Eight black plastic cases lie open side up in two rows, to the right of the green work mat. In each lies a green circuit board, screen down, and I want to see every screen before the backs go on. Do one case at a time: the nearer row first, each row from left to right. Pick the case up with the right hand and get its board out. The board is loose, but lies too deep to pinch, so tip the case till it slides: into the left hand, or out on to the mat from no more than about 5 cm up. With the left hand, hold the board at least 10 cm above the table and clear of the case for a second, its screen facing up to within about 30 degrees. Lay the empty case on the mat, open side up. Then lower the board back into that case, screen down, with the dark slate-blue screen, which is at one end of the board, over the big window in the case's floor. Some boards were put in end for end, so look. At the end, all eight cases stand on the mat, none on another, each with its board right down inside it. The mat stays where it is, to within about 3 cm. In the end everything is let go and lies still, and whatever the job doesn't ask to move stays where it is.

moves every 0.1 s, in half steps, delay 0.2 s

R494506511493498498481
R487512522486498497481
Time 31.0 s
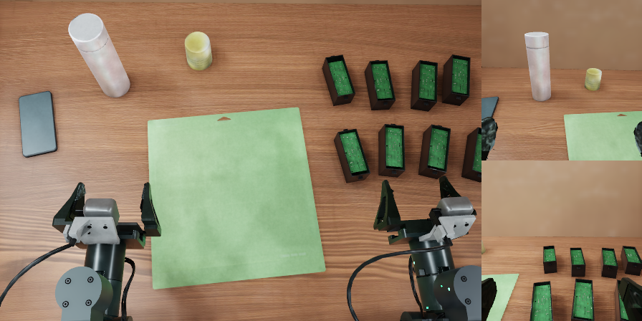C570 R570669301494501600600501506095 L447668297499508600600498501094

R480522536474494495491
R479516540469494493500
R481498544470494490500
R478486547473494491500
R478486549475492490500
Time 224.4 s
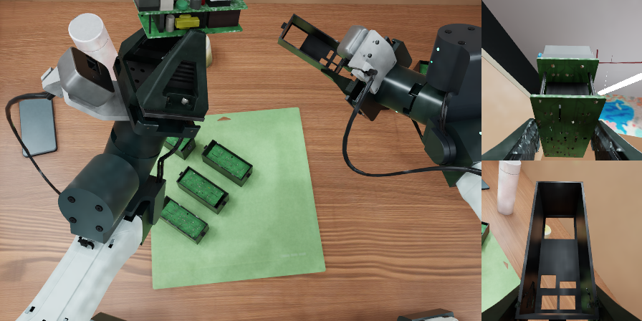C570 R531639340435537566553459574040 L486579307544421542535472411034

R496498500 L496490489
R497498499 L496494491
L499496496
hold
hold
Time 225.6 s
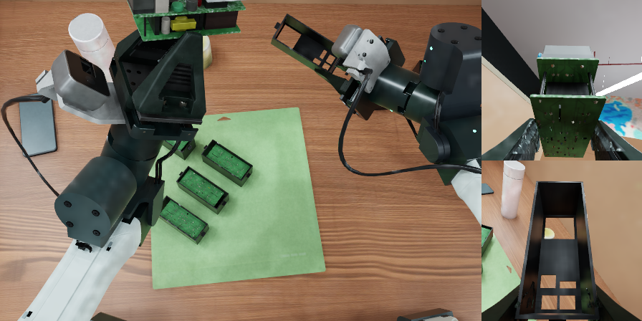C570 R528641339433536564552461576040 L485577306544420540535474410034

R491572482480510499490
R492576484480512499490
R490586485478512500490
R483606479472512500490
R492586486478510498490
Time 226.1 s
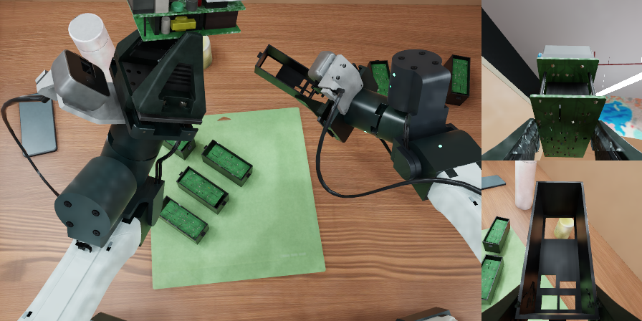C570 R522654335433543560553471580040 L485577306544420540535474410034

R493588488478510498490
R491590488478512498490
R485610482471510498490
R493590483475510497490
R497588486478510498490 L508510516498496501490
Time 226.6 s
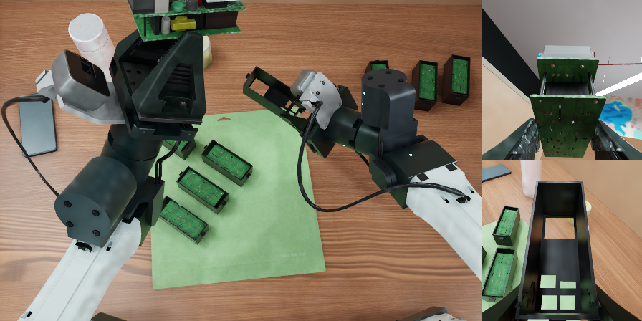C570 R517668333434550556556482581040 L485577306544420540535474410034

R495588491478510500490 L516520530497494503490
R493598488476510499490 L520526540495492504490
R493610488477508496490 L524540555487480511490
R495606491483508496490 L527544558483470517490
R501586491488506496490 L519534544489474515490
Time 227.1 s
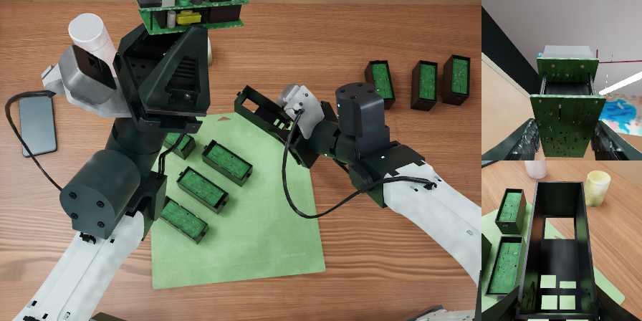C570 R514683332435556552558493581040 L487579309544421543539474412034

R502586489489506494490 L516534541492470518490
R502582493494506496490 L518540547487466522490
R502590493493504494490 L522550551483462528490
R506598487491504493490 L520548546488460530490
R508588486493504492490 L515542537492460535490
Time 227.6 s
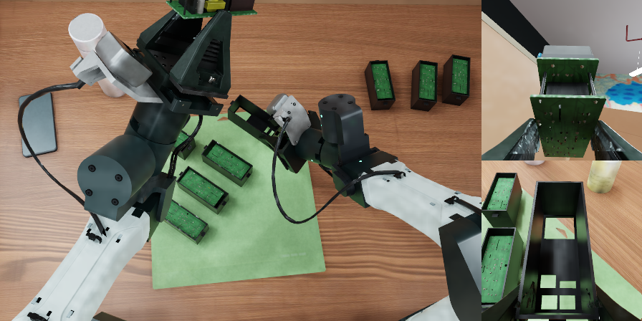C570 R510696334435556551559496580040 L491588319546434559557470423034

R508578486493504494490 L514540535493462537490
R509566486493504494490 L512538532494464539490
R511558485493504494490 L510532526496468540490
R511548483493504494490 L509534524495470543490
R511542483496504495490 L509534524496472545490
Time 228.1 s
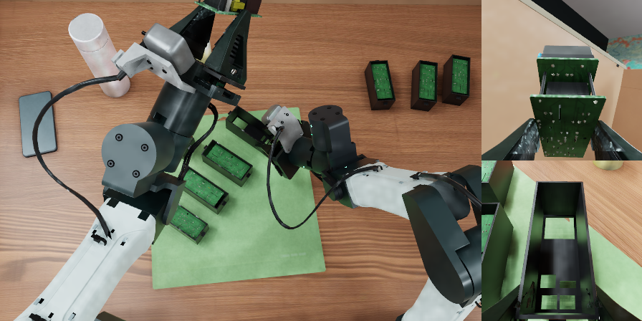C570 R509708335435558550560497580040 L495600329546455577578479441034

R512534482496504495490 L510532520498474546490
R514532482495504493490 L510530520498476546490
R514528482495504493490 L511536522497478548490
R514526482495504493490 L511538522495480549490
R514526482496502495519 L511542524494484550490
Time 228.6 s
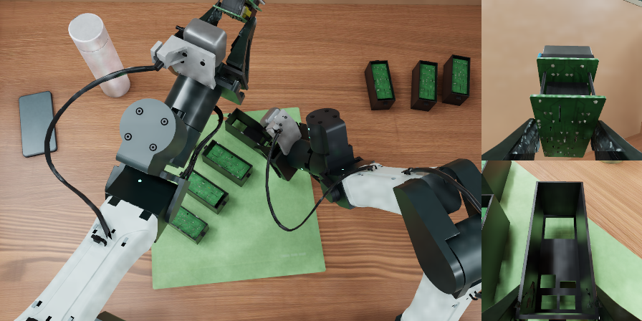C570 R509710335436558550560497580040 L497611335544476587589500455034

R514526482496502495519 L512548525494486552490
R515514483496502495512 L513552527494488552490
R516500487 L515558527493490554490
R519480488 L515558527491492555490
R525464486 L514554525491494555490
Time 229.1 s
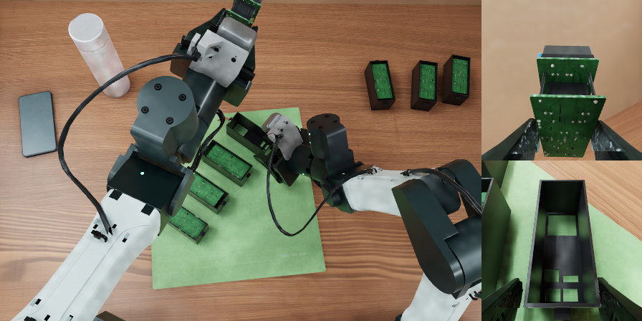C570 R510713333437560549560498580057 L498620339541497591588526461034

R529438487505502502500 L513552523493496554490
R534426487508500503500 L512552521493498554490
R548422492508504503500 L512554521493500554490
R556422495508506503500 L512556521491502555490
R566428509507516502500 L512552519492504550490
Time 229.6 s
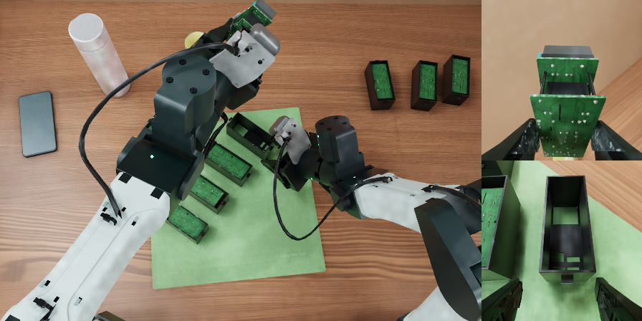C570 R515708329439562548562500579057 L499632343536519591576552460034

R573434521507522502500 L513548516493506548490
R565448524507524502500 L511538513496506538490
R570454531507530502500 L513538512496506538490
R576458535504534500500 L513542512494506539490
R574462536503532501500 L511542511493506537490
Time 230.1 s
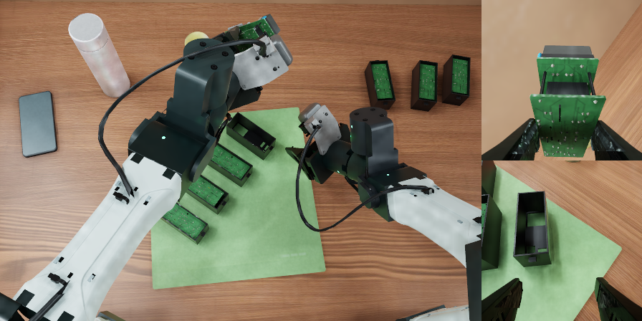C570 R527697331444561557570498571057 L500641346531535588556568453034

R577458543504534500505 L511544511493508537490
R578452551507536502505 L511544511491510538490
R571444556510534503500 L513542510492510535490
R573440560511536502505 L512544508493510537490
R578442562511538500505 L512546508491512538490
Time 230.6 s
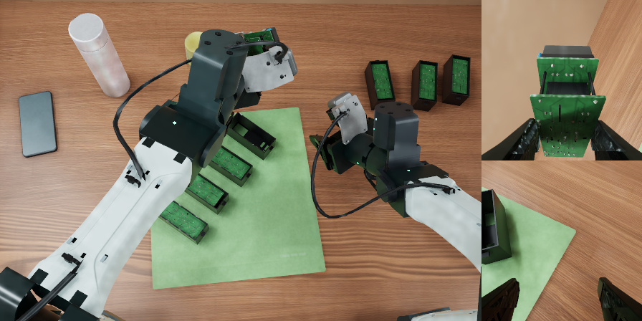C570 R541696337458563565583499555062 L500648347525548584537575446034

R574448557509534501500 L510542509492510535490
R578454558509536501505 L510544509492512535490
R581462559506538500505 L511546506491512538490
R575472555504536500500 L511544506492512535490
R578474558503536501505 L511546506490514536490
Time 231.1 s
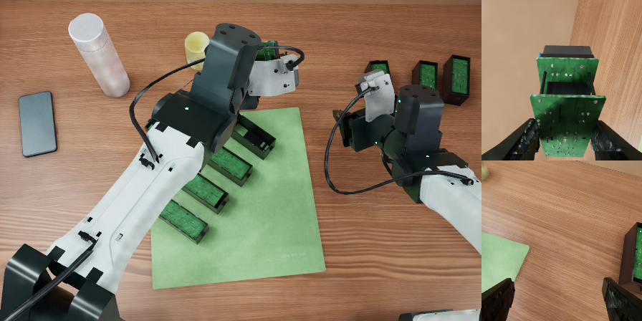C570 R552690345471560574592497539069 L500654348520557580519578440034

R583476560503538501505 L508548505489514537490
R577474556504536500500 L508544505490514534490
R579484555504532500500 L510548505490516536490
R583492558504526499500 L510550503489518537490
R573494551504522499500 L510546503490516534490
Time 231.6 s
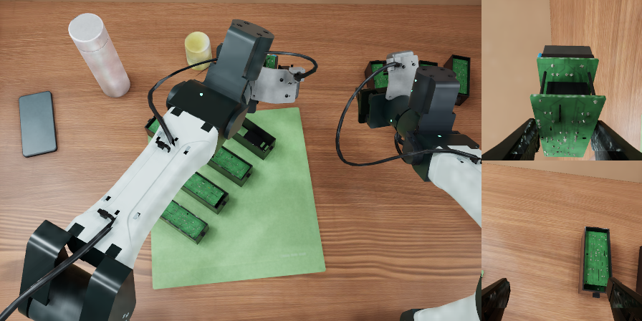C570 R567688356488560579599497516075 L500662349513567573496574433034

R550510534506514500500 L509550501487518537490
R526526522506508500500 L509556501486520540490
R518534512504506500500 L509562501483524545490
R515542501 L508566499482526548490
R515530494 L507572497482528548490
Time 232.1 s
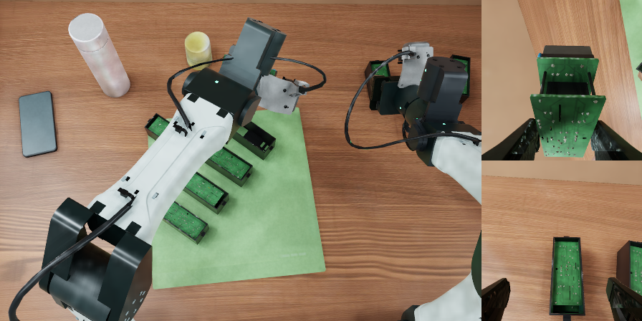C570 R575692363496558581600497507075 L501670349506575566473564429034

R516516496 L509578495481530546490
R516506498 L509584484486522536490
R516504498 L508584477490516525490
R516504498 L505572474494508517490
R516506498 L501572463488504518490
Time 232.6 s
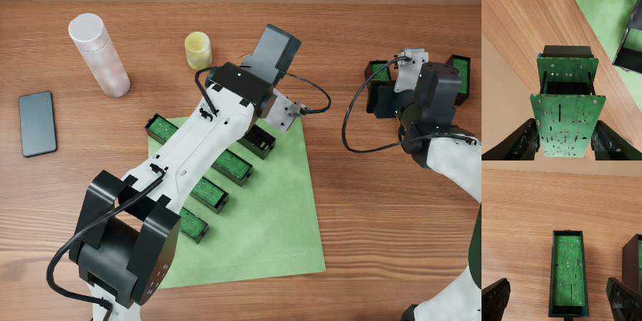C570 R575696363496558581600497507075 L502681348497582558448548429034

R512506498 L500564461485502517490
R507504497 L503562463483500517490
R504502499 L499562464482498515490
L499558470486498514490
L499548475489496511490
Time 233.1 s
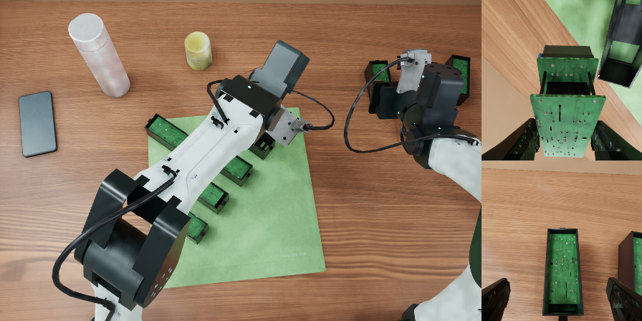C570 R577697363497558581600497505075 L503687344494584554443542430034

L499544475489496511490
L499546475489496511490
L499544477489496511490
L501542476489496511490
L501538480493498509490
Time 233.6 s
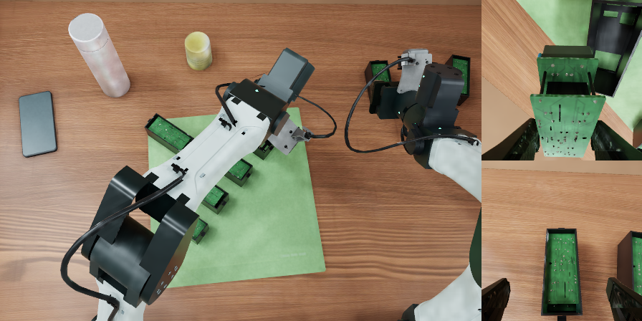C570 R577697363497559581600497505075 L503690341491586551442537428034

L501532487495498508490
L500526489496498506490
L498526490496498506490
L500526489496498506490
L500526489496498506490
L498526490496498506490
L497520493498498505490
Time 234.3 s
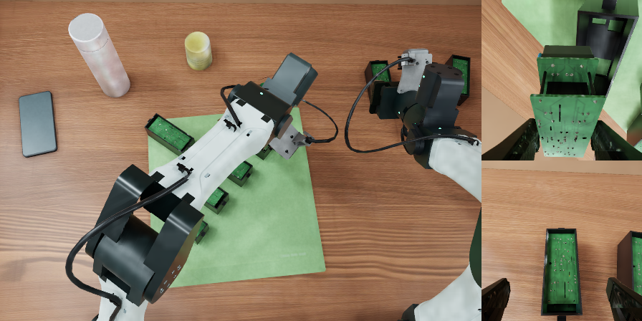C570 R577697363497559581600497505075 L504692339489587549441534427034

L495512493
L494508496
L496506495
L499504496
hold
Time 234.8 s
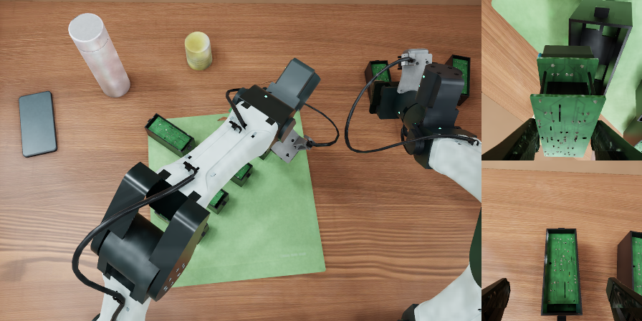C570 R577697363497559581600497505075 L504695338487587548441532426034

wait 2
L500504500498500501490
L499510498496500501490
L499514496495498504490
L500516494494498507490
L501508497495498504490
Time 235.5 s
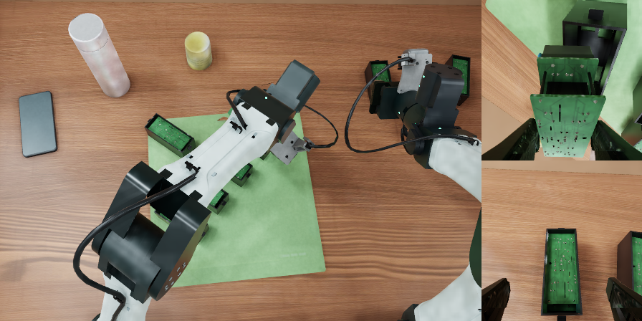C570 R577697363497559581600497505075 L503696338485587546441530425034

L504500505
L505494509502498499490
L506490510
L506490510
L508486510
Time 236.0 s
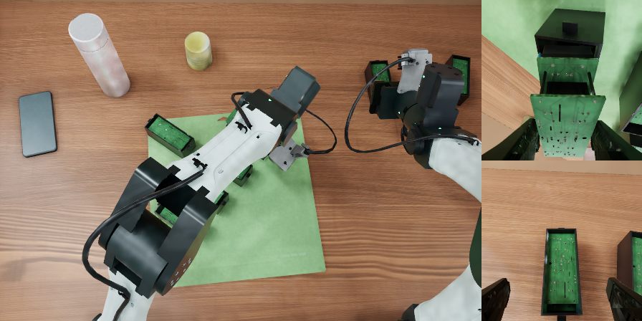C570 R577697363497559581600497505075 L502700336482589542440524423034

L508486510
L508486510
L508486510
L507488508
L504492505
L501496504
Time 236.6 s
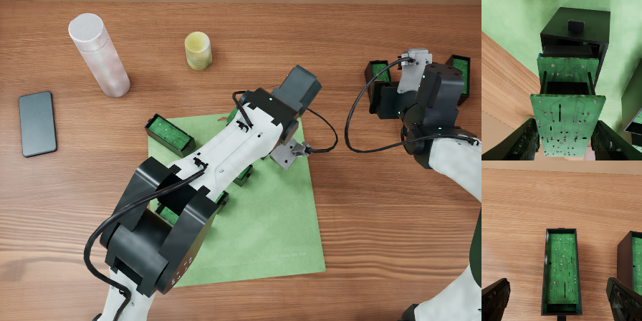C570 R577697363497559581600497505075 L502699336482589543441525423034

hold
hold
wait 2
L500502494498500501490
L502502489497500503490
L502504484495500504490
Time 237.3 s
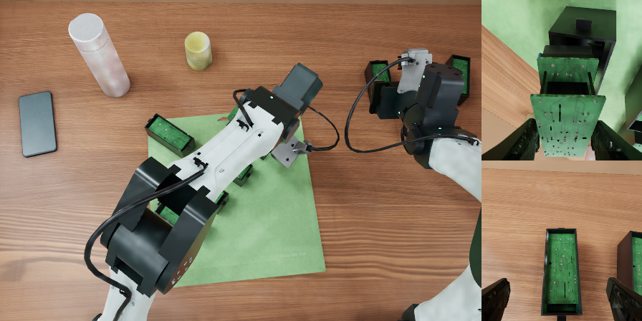C570 R577697363497559581600497505075 L503698337482588543441526424034

L507504484
L506502487496500501490
L502502489
L502508495496500501490
L503514497494500500490
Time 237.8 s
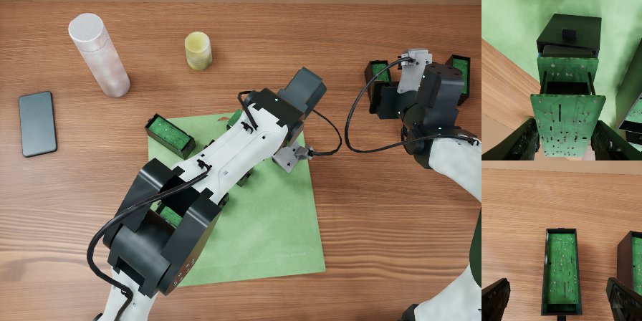C570 R577697363497559581600497505075 L503699334480589541440522423034

L503518497492500501490
L502518499490500502490
L501518504486500501490
L502518506484498502490
L505520507483500500490
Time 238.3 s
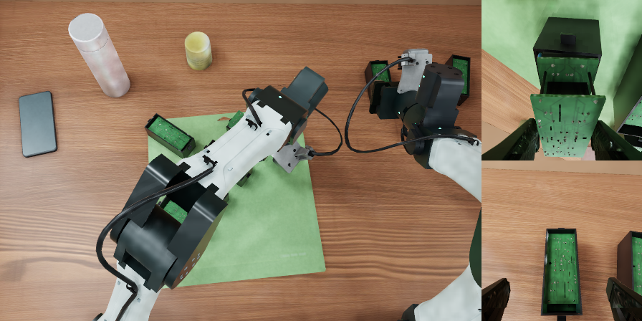C570 R577697363497559581600497505075 L503701334477590538440518422034

L505520507482500498490
L501520508480500497490
L498516507483498496490
L497516510483500494490
L495514510479500495490
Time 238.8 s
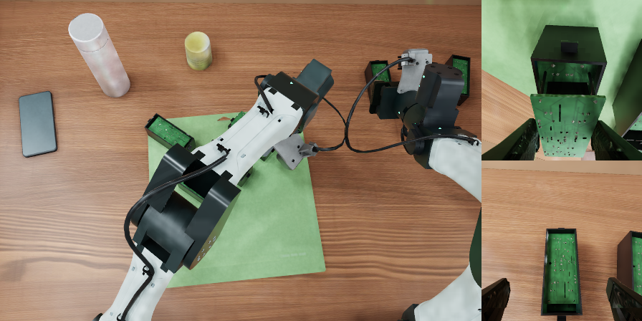C570 R577697363497559581600497505075 L505703335473592529440508421034

L495512510483500496490
L497512508490500495490
L496508501493502494490
L496504501496502495490
L496504500496502495490
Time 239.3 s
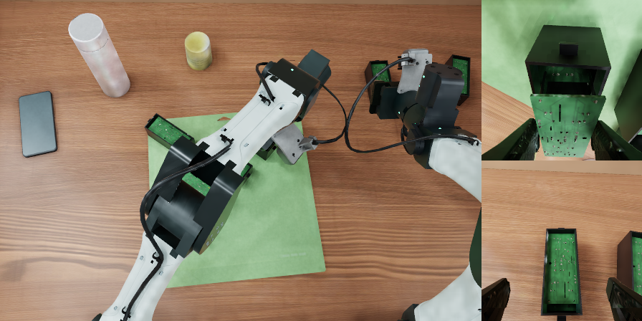C570 R577697363497559581600497505075 L505705337473594521441501420034

L493504498494500496490
L493502498
L496502500
hold
hold
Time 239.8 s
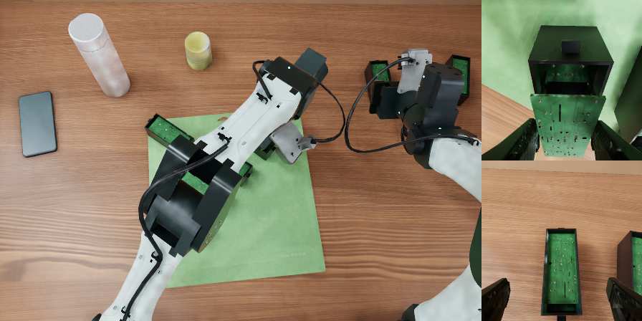C570 R577697363497559581600497505075 L504706337475595519440500420034

hold
R500514500 L497500499500500500515
R501528502 L497500499500500500515
R500552500 L497500497501500502510
R501570497496498500500
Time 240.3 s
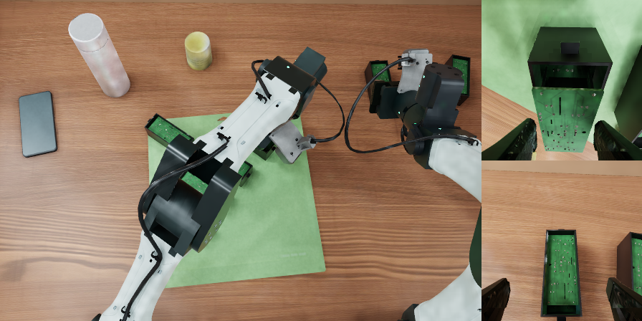C570 R577697363497557582600497505075 L504706337475595518440500420043

R500572496 L499490496
R500564496 L500478500
R499548496 L503464501
R499536496 L505452507
R499526496 L508448510505500496500
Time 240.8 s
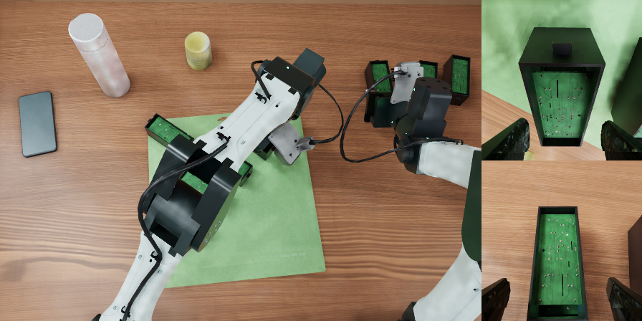C570 R578709363498558581600497504075 L504706336474595517440498420048

R497520499 L509454512507500495500
R497514499 L509460512507500495500
R497512499 L505462509506500498500
R497510499 L506460510507500497500
R497510499 L506462510507500497500
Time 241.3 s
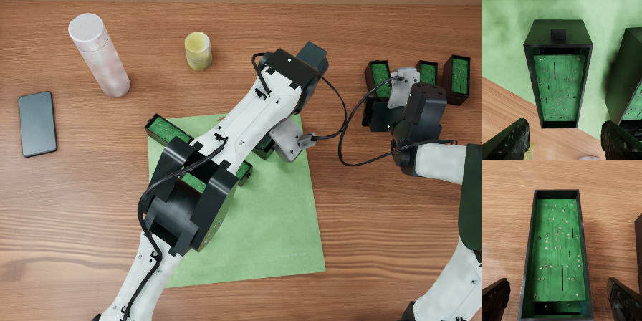C570 R578712363498559581600497504075 L504701336474595516440497420048

R497512497 L505462509505500496500
R497510497 L506464510507500495500
R497510497 L506472510507500495500
R497508499 L504478509506500498500
R497508499 L505478509506500498500
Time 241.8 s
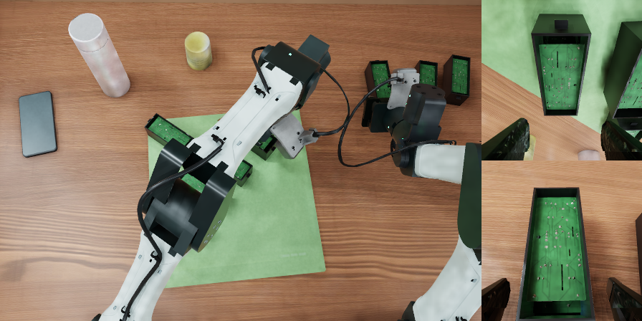C570 R578713363498558581600497504075 L504697336474595516440498420048

R497508499 L505478509506500498500
R497506499 L505482507
R497504499 L502486506
R496502500 L501490504
R496502500 L501490502
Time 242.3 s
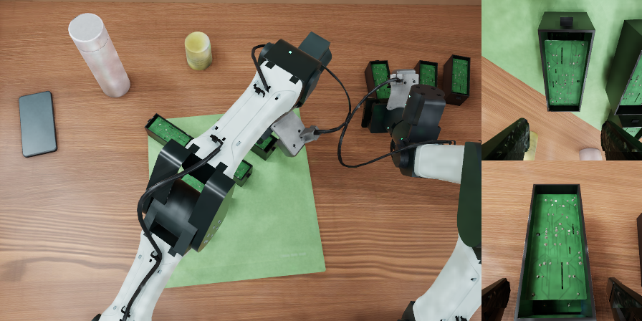C570 R578714363498559581600497504075 L504696337475595518440499420048

R497502499 L501494502
L500494500
L500494500
hold
hold
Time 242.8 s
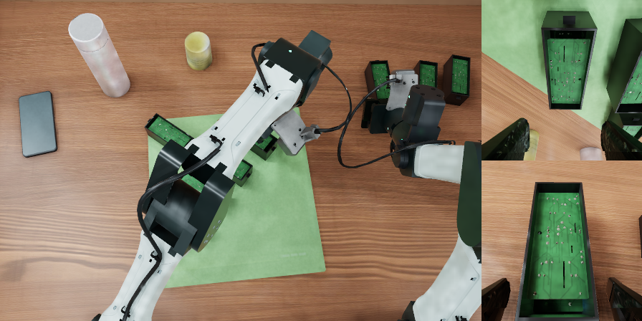C570 R578714363498559581600497505075 L504695337475595518440500420048

hold
hold
hold
hold
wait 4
R500500500500500500460 L500490500504496499460
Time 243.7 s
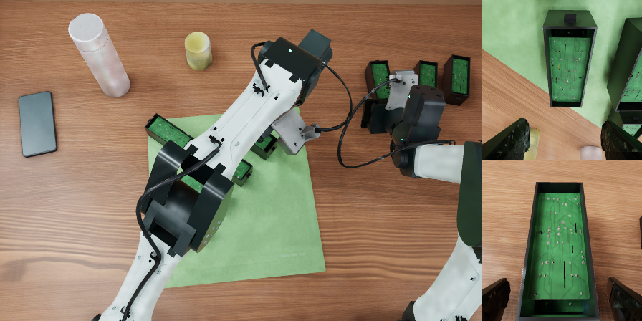C570 R578714363497559581600497505075 L505694337475595519440500420048

R500500500500500500460 L501478497507492495460
R500500500500500500476 L503468497515482490482
R500500500500500500490 L502464495522470485500
R500492500500500500491 L503470492528464483500
R500486500500500500491 L505478490527460481500
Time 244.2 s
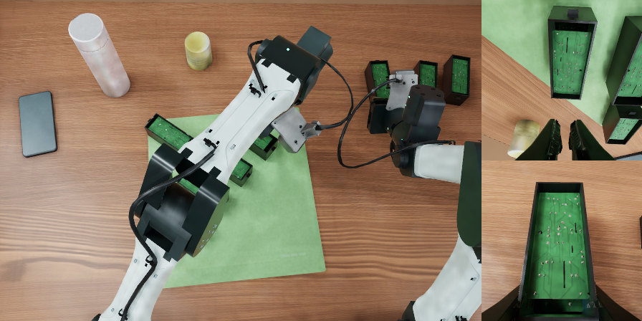C570 R578714363497559581600497506040 L504690337478595522444506418004

R498470501 L506482487524458480500
R497452499 L508484486524458478500
R494428500507496497490 L511484485525460475500
R489408504517492493490 L514484482525460475500
R486394508530486488490 L514484482522460474500
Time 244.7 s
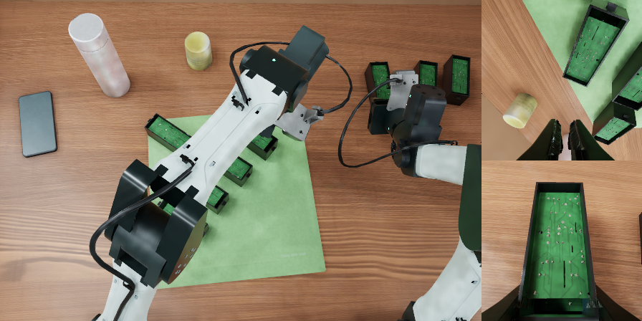C570 R578714361497561579600497506040 L504683337484592537467530410004

R481388507537482484490 L513484484521460472500
R477392507540478482490 L513486484521460470500
R474398504538476481490 L512486482520460469500
R468400500538474481490 L514486482519462467500
R465398499540474480490 L515488483519462467500
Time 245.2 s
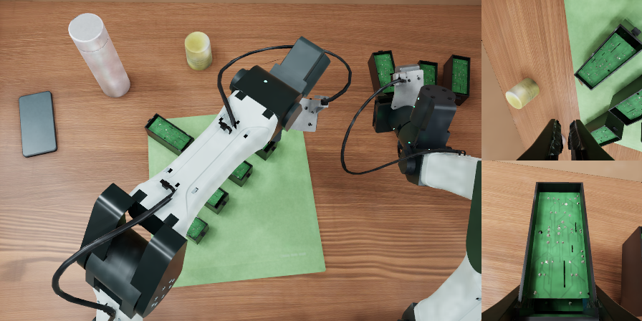C570 R577702361495550587599489512040 L505677336490586549496549413004

R461396498540474480490 L515488483519464467500
R458398497540474480490 L514490482519464465500
R455400494540474480490 L514490482516464464500
R452402493540474480490 L512488482515464462500
R451404491539474478490 L513488484515464462500
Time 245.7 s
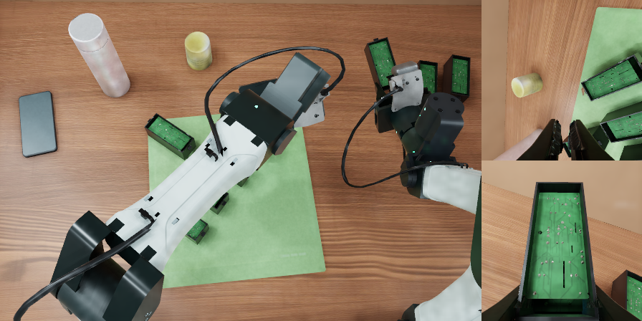C570 R572690360487532594594474522040 L507671334497579561526559424004

R451404489539474478490 L514490482514466460500
R450402487540472480490 L515490483514466460500
R447404486540472480490 L515490483514468458500
R447406484540472480490 L513490484514468458500
R443408481540474480490 L512492482511470457500
